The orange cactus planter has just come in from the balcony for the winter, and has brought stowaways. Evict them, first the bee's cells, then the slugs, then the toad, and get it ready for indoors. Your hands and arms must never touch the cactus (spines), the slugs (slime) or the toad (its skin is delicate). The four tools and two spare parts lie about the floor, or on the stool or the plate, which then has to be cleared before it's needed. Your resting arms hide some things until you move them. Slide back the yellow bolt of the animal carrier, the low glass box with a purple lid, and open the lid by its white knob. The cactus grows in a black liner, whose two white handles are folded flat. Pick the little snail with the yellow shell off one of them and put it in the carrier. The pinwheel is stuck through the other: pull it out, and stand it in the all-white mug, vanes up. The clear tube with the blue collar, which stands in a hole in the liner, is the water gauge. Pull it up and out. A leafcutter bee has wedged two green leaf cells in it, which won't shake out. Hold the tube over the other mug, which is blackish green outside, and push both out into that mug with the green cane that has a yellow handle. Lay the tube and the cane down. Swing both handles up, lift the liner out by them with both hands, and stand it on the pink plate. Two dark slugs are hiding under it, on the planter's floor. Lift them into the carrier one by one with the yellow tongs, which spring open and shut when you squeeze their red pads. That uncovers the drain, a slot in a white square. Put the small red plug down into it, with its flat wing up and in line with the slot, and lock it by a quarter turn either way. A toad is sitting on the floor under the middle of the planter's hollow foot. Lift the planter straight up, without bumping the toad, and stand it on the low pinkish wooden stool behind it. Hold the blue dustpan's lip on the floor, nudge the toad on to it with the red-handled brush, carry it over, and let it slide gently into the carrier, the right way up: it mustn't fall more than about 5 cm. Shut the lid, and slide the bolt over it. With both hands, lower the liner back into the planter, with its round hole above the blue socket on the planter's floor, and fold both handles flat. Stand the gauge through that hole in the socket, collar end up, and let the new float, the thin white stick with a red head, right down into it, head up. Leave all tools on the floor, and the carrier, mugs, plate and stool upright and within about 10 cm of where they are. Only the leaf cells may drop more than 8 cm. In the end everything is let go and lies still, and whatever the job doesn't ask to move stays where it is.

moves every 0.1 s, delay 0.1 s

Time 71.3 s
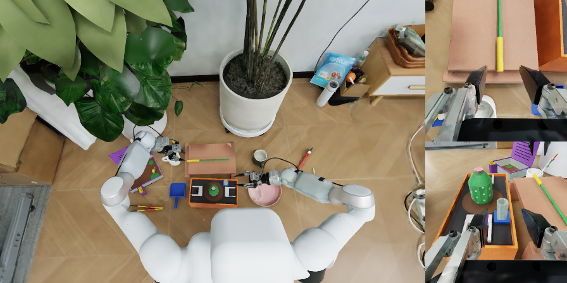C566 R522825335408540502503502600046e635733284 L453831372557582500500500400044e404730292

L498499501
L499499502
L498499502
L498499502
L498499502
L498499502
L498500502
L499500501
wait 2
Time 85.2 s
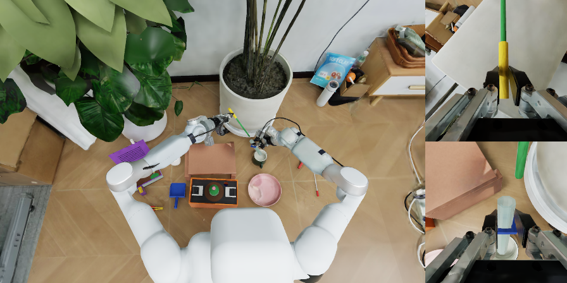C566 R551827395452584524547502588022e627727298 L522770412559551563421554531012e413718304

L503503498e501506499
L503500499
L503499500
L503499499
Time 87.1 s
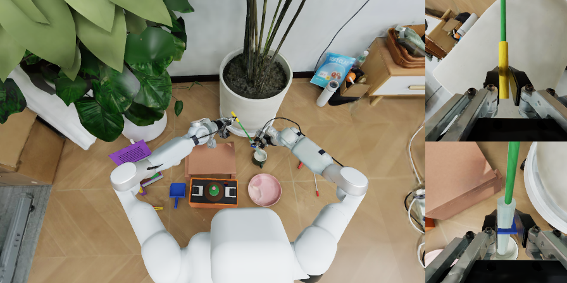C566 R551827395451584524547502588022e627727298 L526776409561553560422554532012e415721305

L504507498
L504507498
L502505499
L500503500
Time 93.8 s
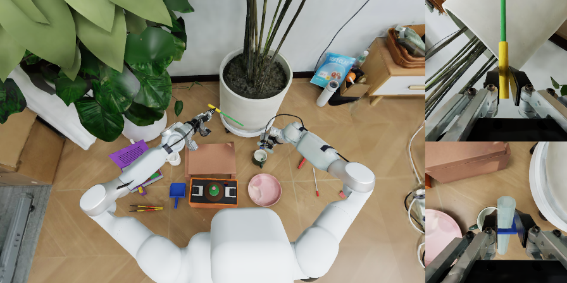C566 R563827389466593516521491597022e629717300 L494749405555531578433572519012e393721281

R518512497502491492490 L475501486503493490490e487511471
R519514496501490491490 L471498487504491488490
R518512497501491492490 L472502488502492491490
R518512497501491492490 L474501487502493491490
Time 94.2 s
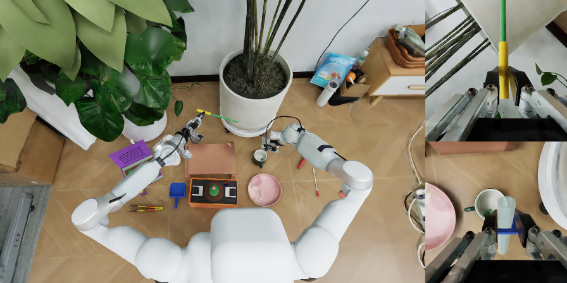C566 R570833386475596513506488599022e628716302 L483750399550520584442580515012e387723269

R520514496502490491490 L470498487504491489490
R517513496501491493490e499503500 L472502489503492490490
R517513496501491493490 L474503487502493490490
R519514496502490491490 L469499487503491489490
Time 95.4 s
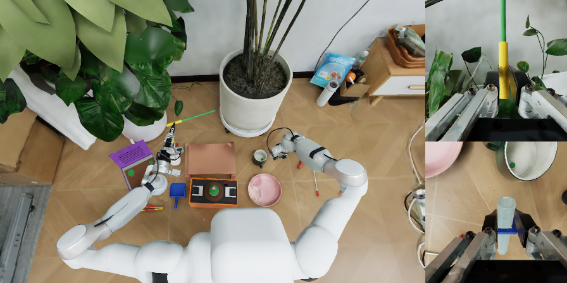C566 R591850378503599514461489591022e625717304 L447750384518492598476596513012e381723247

R520514495502490491490 L472502482503491489490
R516514493501491493490 L474504484502492491490
R515514494501490493490e499507498 L476504483502492491490
R518515495501489491490 L473504480503491489490
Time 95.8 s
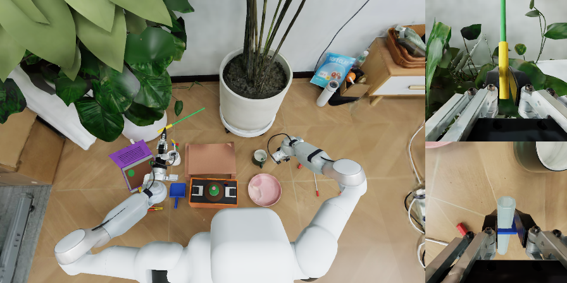C566 R600856377512598517447492585022e624718304 L436751377505486599489598515012e380723242

R514514494501491493490 L477505482503493491490e500505487
R515514494501491493490 L477506481503492491490e501506487
R519515494501490491490 L473505479503490489490
R516514494501491492490 L479506481502493491490
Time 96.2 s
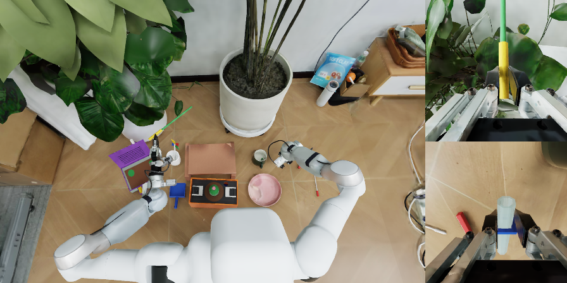C566 R606862374521596521435497576022e623721304 L425753369490482598502598519012e380723238

R513522496501493494490 L480505481503493491490
R511530498501494495490 L476505479503491490490
R510532496500495496490 L479506480502492490490
R508528498500498497490 L479505479503492490490
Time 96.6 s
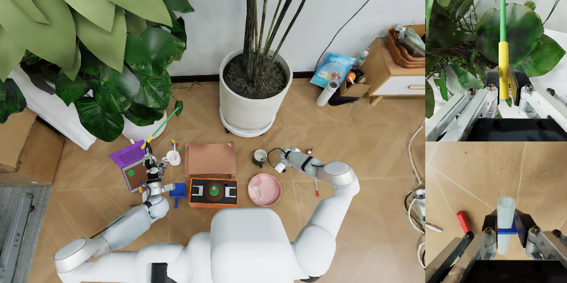C566 R610872372525594524429501570022e620726305 L417756361476480595513596523012e380724235

R506524501 L475505477504491489490
R502520502e491520498 L479506481503493491490
R502510502e497512497 L479506481503493491490
R502502502 L475506478503491489490e502506486
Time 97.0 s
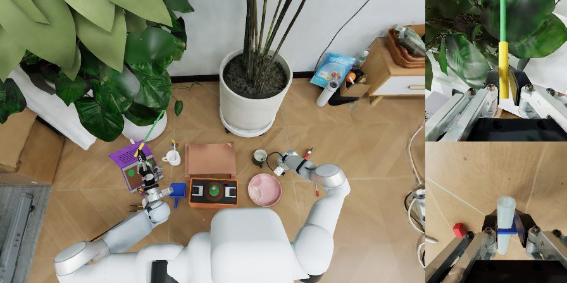C566 R611880372526593524429502570022e616733306 L407758352462480590523593530012e380724232

R502499502 L479506480502492490490e502506485
R502499502500500500517 L478505479503491490490
R502499502500500500517 L474504477504490489490
R502499502500500500515 L478505480503492491490
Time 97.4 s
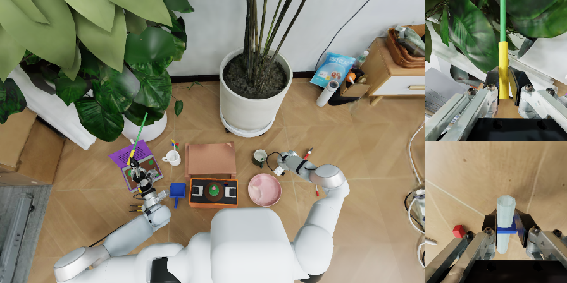C566 R611880372526594524429502570032e616733305 L397761343448483584533587538012e381725228

R501499502500500500506 L479504480503493491490
R501499502 L475505478503491489490e504505478
R502499502 L478504480503492491490e506508476
R501499502 L477506479503491490490
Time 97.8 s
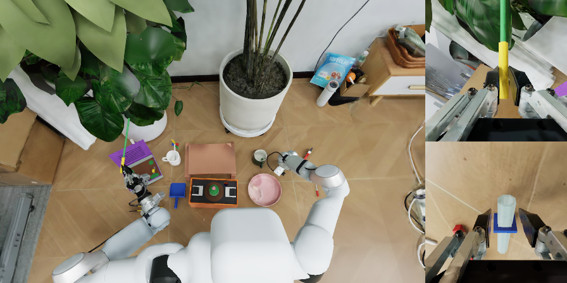C566 R611880372526594524429502570038e616733305 L389763335437487577539580545012e382726222

R501499502 L474509476503490489490
L478507479503492491490
R499485500 L480512479503492491490
R498471499 L480517477504490489490e518524468
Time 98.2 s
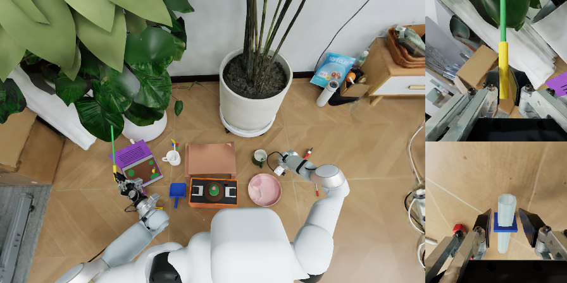C566 R611878371526594523429502570038e617731305 L381767327428494569545572553012e385730213

R497470501 L483517480503491490490e521527467
R496470500 L485520481503491491490
R496468497 L487525481503490490490
R497471499 L491525484502491491490e530535476
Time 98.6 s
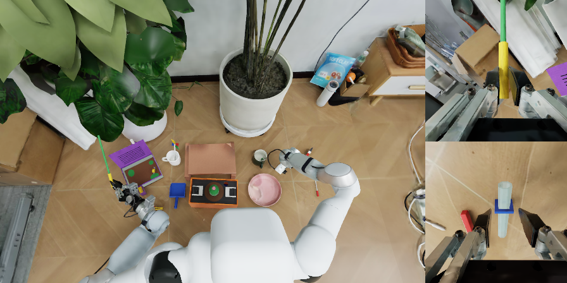C566 R611866371526594524429502570038e623724304 L376776319419503559548562562012e394740204

R497485500 L496526487503491491490e539542475
R498496500 L495532485504489489490
L497529489503491490490
L499529490503491490490e540534489
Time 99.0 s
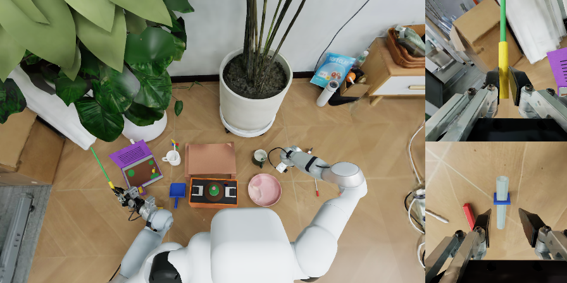C566 R610862371526594524429502570038e625720303 L375787314414513549548553570012e407753198

L501533489503490489490e550539487
L500531488502491490490
L499528490503491491490
L500532489503490490490e546527497
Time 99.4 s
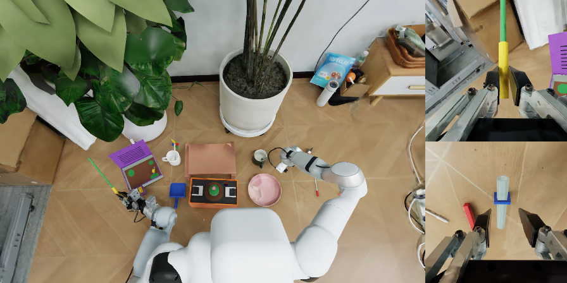C566 R610862371526594524429502570038e625720303 L377799311411523540546543578012e422765195

L501530490502491491490e550527496
L500532488503490490490
L500533488503490489490
L501530489502492490490e532514503
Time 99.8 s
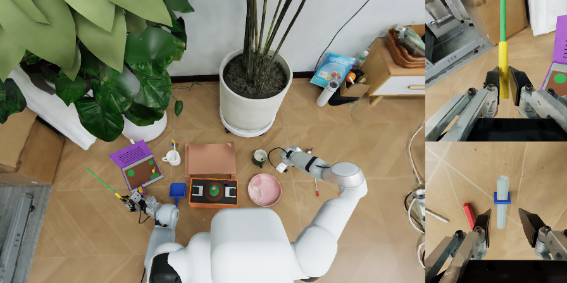C566 R610862371526594524429502570038e625720303 L378812307411535530541533585012e436773196

L501529490503491491490e532513505
L501534487503489489490
L500530489502491491490
L500529489502491491490
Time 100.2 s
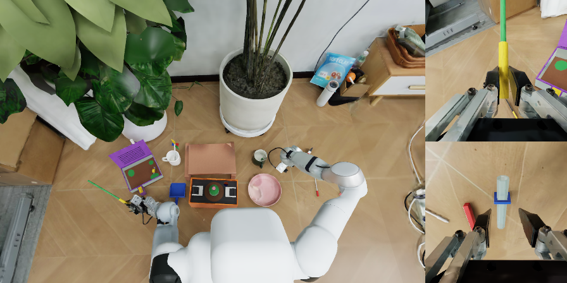C566 R610862371526594524429502570038e625720303 L379823304414546521535524591012e446777198

L502534489503490489490
L502531490503492490490
L501530489502492491490e503503506
L501534487502490489490e500503507
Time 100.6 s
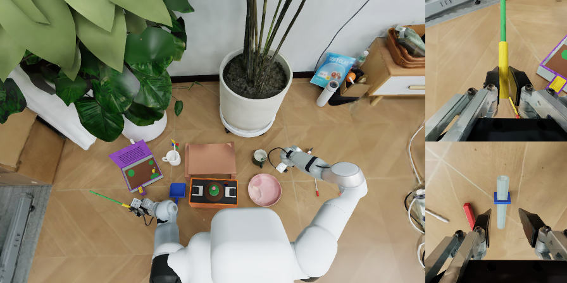C566 R610862371526594524429502570038e625720303 L381836300420558514527515595012e450780201

L500529490502491491490
L500528490502491491490
L503534488503490489490
L502530489502491491490e494501504
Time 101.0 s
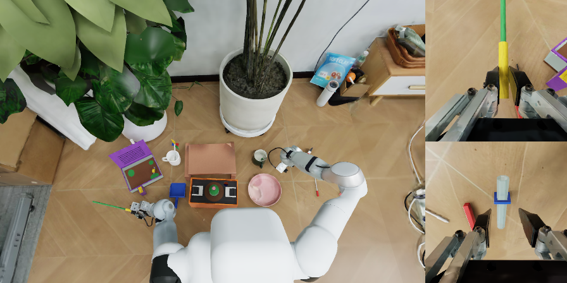C566 R610862371526594524429502570038e625720303 L382848297428569507516507598012e451781204

L501531488502491491490e489499504
L501533489502492490490
L501530489502492491490
L500530491501493493490
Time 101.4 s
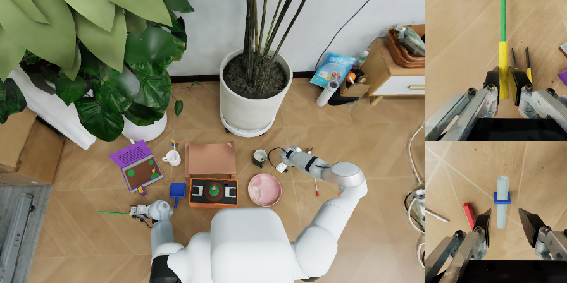C566 R610862371526594524429502570038e625720303 L383860293437578502505502600012e449781206

L501535493501495494490e488500506
L502539492501495495490e484499506
L499525493499498498490
L501525497
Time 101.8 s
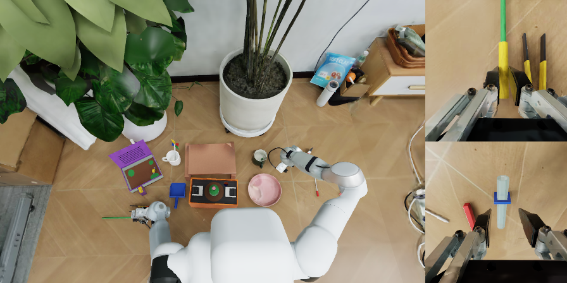C566 R610862371526594524429502570038e625720303 L384873291443582499499500600012e446782208

L499530500
L500523497e491500507
L502510495e491498501
L501501499499500500518
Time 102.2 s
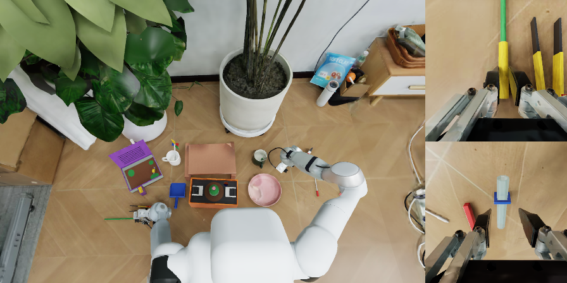C566 R610862371526594524429502570038e625720303 L383879292443582500499500600012e445782211

L501502498500500500518
L500502498500500500515
L500501497499500500506
L500501497
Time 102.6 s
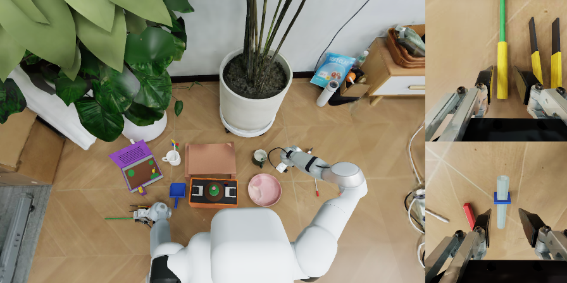C566 R610862371526594524429502570038e625720303 L384879292443582500499499600028e444782211

L501501497
L501502498
L500502498
L500501498
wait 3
L503487498
L505476499
